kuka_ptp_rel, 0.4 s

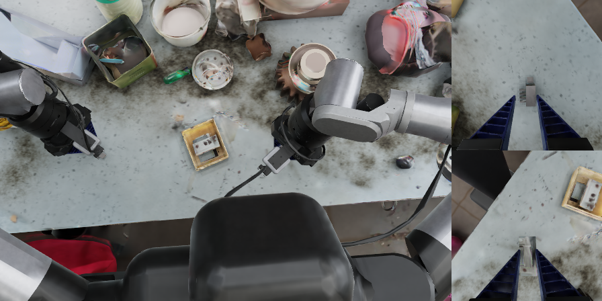R joints -77 -69 73 -120 81 -70 26, 263 -125 84, -23 27 -94, 77 64 0, 27. L joints 66 145 38 -90 146 52 -141, 324 325 58, -21 -26 -94, -79 62 1, 38. Camera 136 12 1024, 15 -1 -99, -7 -100 0

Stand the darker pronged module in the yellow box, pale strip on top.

R: PTP_REL {A1 -7.23, A2 13.82, A3 4.86, A4 4.88, A5 4.97, A6 4.08, A7 21.68}
R: GRIP(0.0)
L: GRIP(37.2)
